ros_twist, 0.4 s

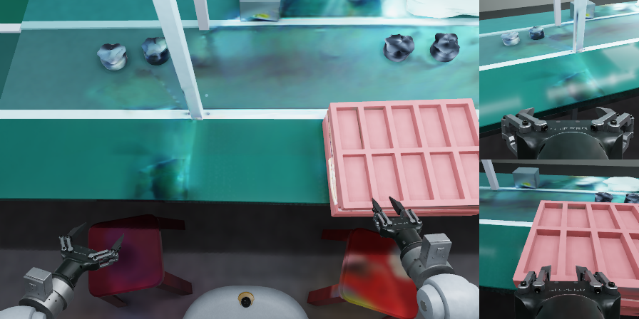R 376 -346 165, 80 8 -60, 10 -100 0, 42. L 298 353 152, 77 -19 -60, -26 -96 -3, 102. Camera 157 -12 1016, 36 3 -93, 2 -100 -3

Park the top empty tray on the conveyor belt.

right_twist: {linear: {x: 0.048, y: 0.004, z: 0.003}, angular: {x: 0.01, y: 0.01, z: -0.10}}
right_gripper: {position: 0.040}
left_twist: {linear: {x: 0.000, y: 0.000, z: 0.000}, angular: {x: 0.00, y: 0.00, z: 0.00}}
left_gripper: {position: 0.102}
